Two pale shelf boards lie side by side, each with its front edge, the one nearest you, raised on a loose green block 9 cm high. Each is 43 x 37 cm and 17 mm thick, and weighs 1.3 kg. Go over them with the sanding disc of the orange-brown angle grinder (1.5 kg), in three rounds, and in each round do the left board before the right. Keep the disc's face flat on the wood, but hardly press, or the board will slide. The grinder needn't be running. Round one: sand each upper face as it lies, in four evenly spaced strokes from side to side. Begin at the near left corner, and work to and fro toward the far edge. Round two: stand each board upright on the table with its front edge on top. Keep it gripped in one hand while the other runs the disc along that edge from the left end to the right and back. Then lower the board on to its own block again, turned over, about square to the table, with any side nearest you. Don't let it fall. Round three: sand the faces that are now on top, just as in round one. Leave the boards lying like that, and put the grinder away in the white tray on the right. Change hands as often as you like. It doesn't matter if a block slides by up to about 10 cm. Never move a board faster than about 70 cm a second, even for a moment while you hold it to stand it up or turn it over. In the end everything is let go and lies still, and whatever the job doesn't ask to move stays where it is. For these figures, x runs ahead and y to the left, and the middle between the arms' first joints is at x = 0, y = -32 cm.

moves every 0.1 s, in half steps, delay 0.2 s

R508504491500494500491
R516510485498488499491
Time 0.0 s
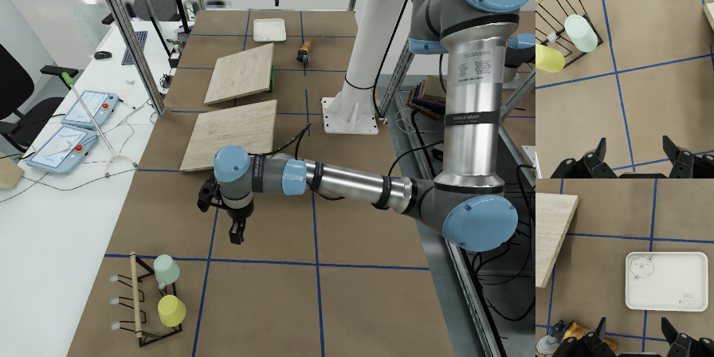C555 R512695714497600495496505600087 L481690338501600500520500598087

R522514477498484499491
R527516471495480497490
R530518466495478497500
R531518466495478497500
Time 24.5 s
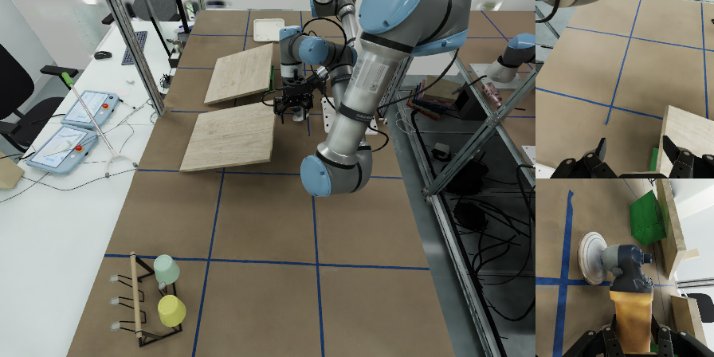C555 R528740546421556477440420511053 L524691448508594467402500479087

hold
R500498500501500502514 L500500500500498500495
R502500499501500502512
R502500499500500500512
R501500498500500500512
R501500498500500500512
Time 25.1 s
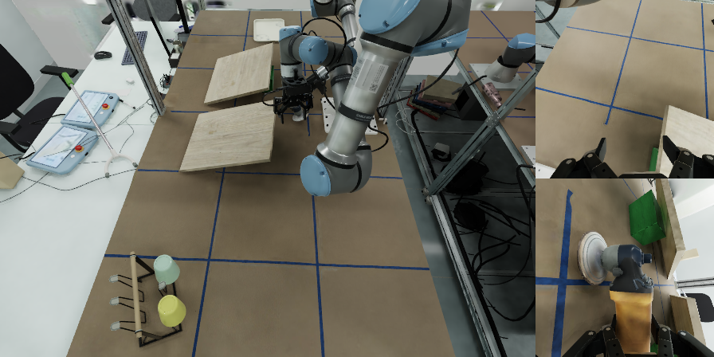C555 R528740546420556477441420511053 L524691448508594467402500479083

R502504499
hold
hold
hold
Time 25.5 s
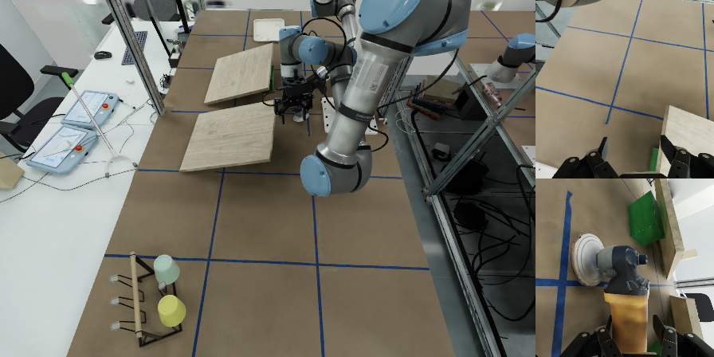C555 R528739546420556477441420511065 L524691448508594467402501478083

hold
hold
hold
R505500503500496494500
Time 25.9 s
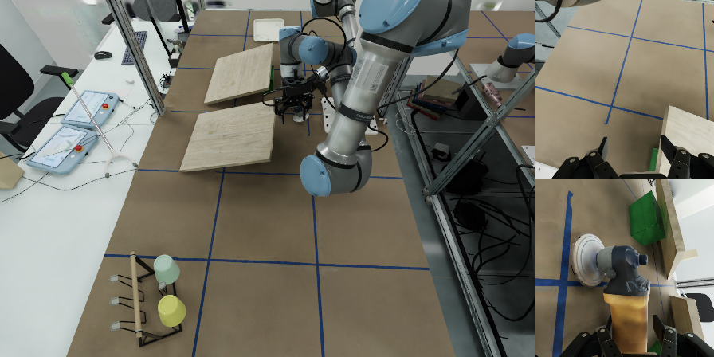C555 R529740546420556477441420511065 L524691448508594467402500478083

R510500505502490487500
R517502509505484475504
R522500512509478466500
R525500515510476457507
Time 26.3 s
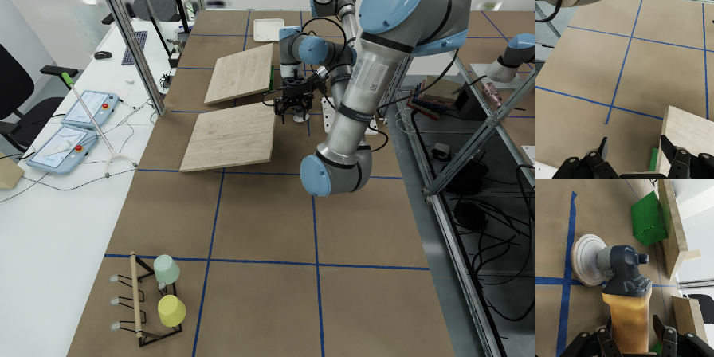C555 R530740546423559476438422509065 L524691448508594467402500478083

R525500515510474449507
R519500515509476445509
R513500515507478441507
R508498514507480439508
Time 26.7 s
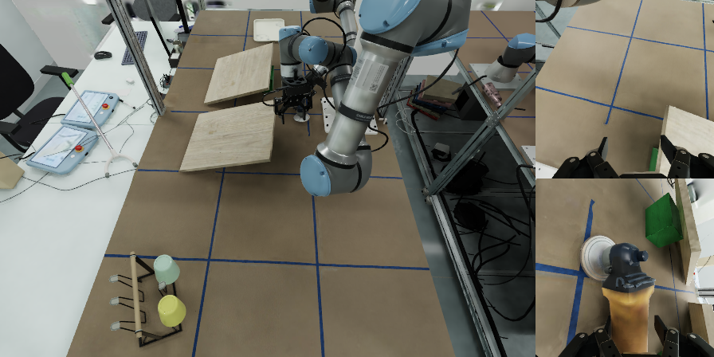C555 R532741548438573471424435499071 L524691448508594467402500478083

R507498515506482438507
R505494515506482438509
R503490516506482438507
R502476514505486448505
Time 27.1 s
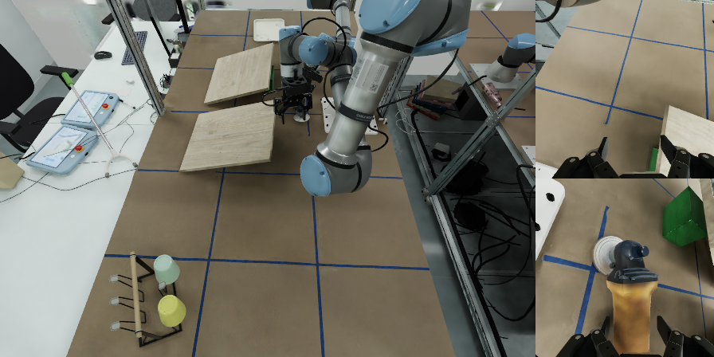C555 R533741550461587470411456490078 L524691448508594467402500478083

R500466515502488460500
R498456515501492468500
R498452513501494475500
R498450513500494479500
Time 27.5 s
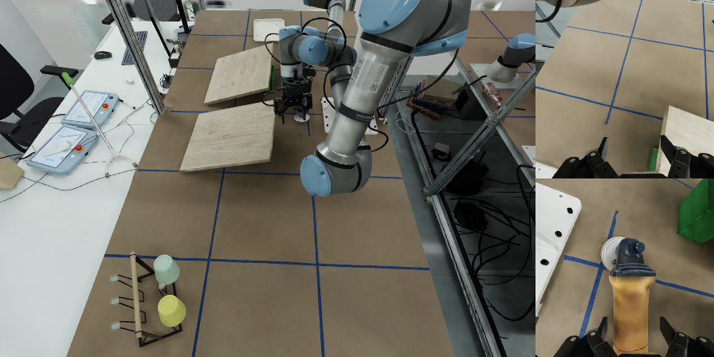C555 R533739552481594470404476484083 L524691448508594467402500478083

R498448513501496481500
R498448513499496482500
R497448511499498484500 L500502506
R497448509500498485500 L500502513
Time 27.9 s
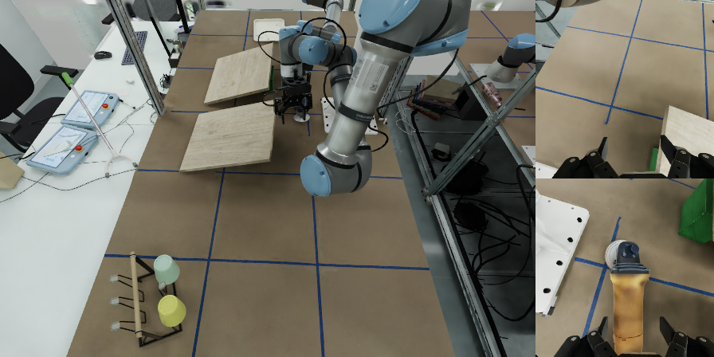C555 R533734553491595470403485482083 L524691448508594467402500478083

R496448507500500485500 L502502520
R496448507500500487500 L501504525
R496446507498502488500 L502504527
R496446507498502488500 L502504527
